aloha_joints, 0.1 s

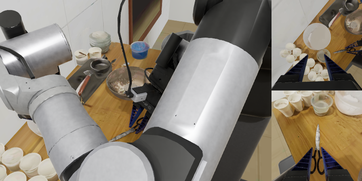R joints -10 -18 56 -113 -10 59 -91, 226 91 12, 31 58 -75, 88 -47 0, 32. L joints -16 60 -4 -116 68 79 103, 382 258 162, 34 -34 -88, -71 -71 0, 61. Camera 0 586 636, 31 -69 -65, -91 -41 0
[-0.280, 1.039, -0.076, -2.032, 1.192, 1.376, 1.806, 0.59, -0.170, -0.323, 0.978, -1.971, -0.167, 1.030, -1.584, 0.31]

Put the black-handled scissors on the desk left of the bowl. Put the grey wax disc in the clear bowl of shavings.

[-0.280, 1.041, -0.077, -2.028, 1.191, 1.377, 1.807, 0.58, -0.175, -0.327, 0.974, -2.016, -0.170, 1.076, -1.577, 0.32]
